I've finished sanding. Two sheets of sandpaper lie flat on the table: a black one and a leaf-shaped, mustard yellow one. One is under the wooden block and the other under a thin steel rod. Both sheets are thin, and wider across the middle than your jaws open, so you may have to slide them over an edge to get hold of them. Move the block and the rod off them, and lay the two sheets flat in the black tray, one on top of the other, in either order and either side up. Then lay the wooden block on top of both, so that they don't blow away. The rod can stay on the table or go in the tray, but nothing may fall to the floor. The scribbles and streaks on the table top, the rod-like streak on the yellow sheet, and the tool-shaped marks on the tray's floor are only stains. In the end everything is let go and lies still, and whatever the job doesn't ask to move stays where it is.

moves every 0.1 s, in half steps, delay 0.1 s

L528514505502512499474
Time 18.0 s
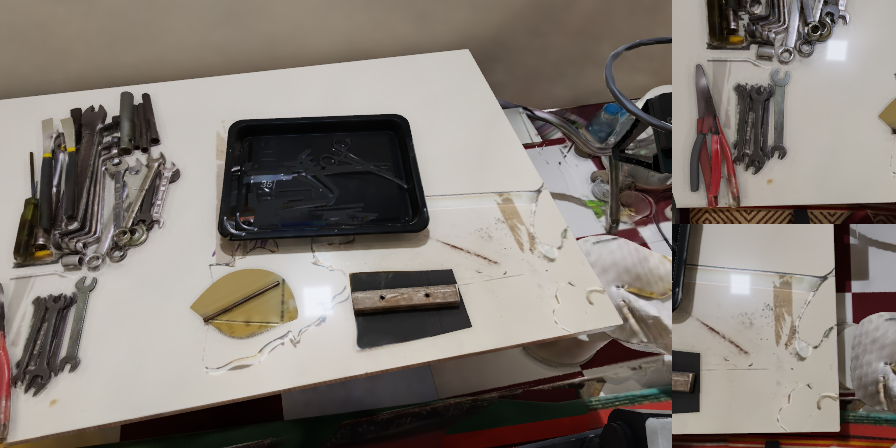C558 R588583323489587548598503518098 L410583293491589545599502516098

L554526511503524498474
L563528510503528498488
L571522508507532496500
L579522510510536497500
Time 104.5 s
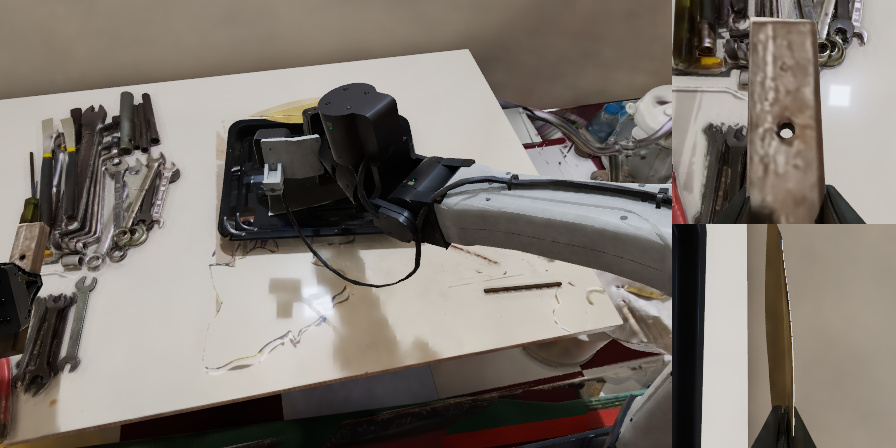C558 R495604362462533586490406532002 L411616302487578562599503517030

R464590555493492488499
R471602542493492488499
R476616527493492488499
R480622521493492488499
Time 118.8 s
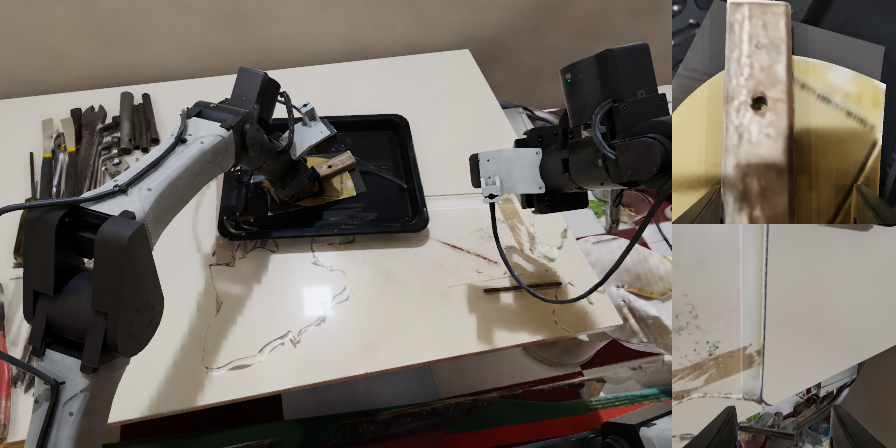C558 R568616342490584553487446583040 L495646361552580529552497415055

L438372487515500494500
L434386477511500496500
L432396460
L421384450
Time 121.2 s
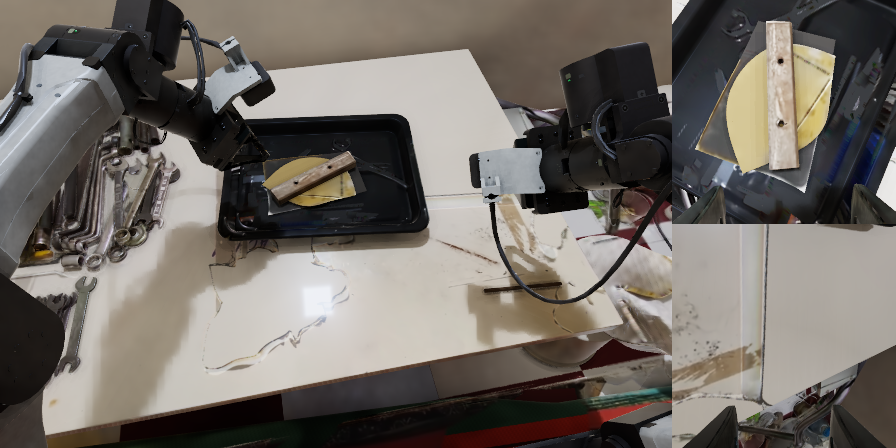C558 R568616342490584553487446583040 L476614353554577534552501415055

hold
hold
hold
hold
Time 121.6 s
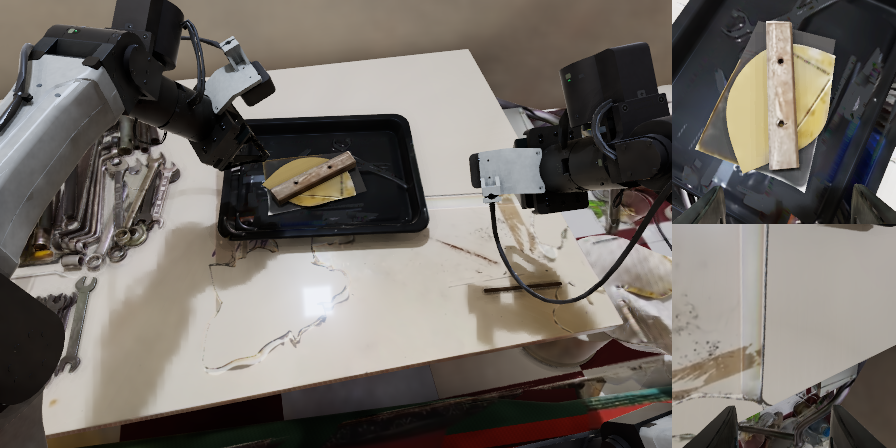C558 R568616342490584553487446583040 L476614353554577534552501415055

done
